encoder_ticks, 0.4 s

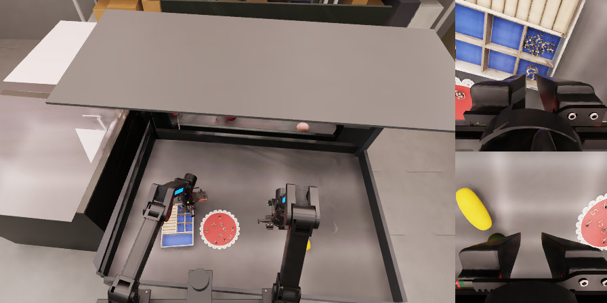R joints -8 125 54 -19 -1 -7, 298 -289 194, -2 0 -100, 1 100 0, 29. L joints -16 175 123 -35 1 54, 459 115 38, 0 -3 -100, 94 35 -1, 17. Camera -93 -47 1344, 57 -2 -82, -1 -100 2
1958,3473,2663,1828,2039,1972,29,1866,4045,3449,1644,2054,2668,17

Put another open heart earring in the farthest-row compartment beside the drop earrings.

1958,3473,2663,1828,2039,1972,30,1866,4057,3453,1650,2056,2675,10
